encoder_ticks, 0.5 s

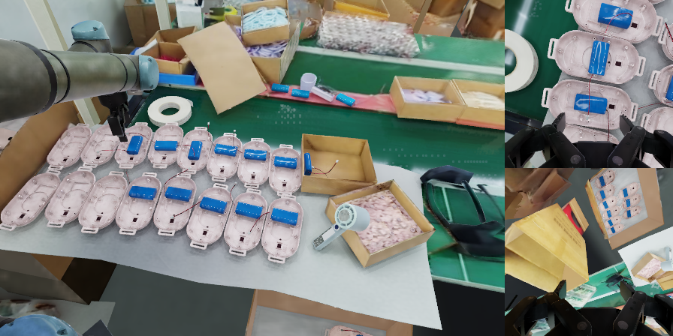R joints 45 -128 110 -95 -71 -41, 370 -362 428, 48 -2 -87, 0 100 -2, 87. L joints 127 -62 92 -118 -91 -104, 419 786 77, -2 -4 -100, -61 -79 5, 87. Camera 147 1 749, 48 45 -75, 69 -73 1
2559,592,3302,967,1243,1580,87,3497,1342,3099,702,1011,863,87

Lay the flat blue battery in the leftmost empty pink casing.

2559,592,3302,967,1243,1580,88,3497,1331,3085,725,1011,863,88
